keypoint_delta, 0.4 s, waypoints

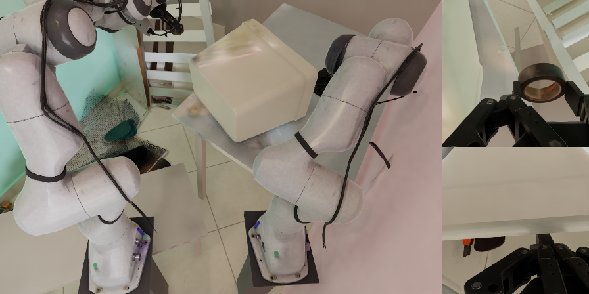R 351 746 843, -99 14 0, -14 -99 3, 0. L -155 653 1051, 42 81 40, -67 -2 74, 53. Camera 916, 3 81 58, 100 -4 0

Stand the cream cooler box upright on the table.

R482493443500494482502503481 L485510518533502463477499521
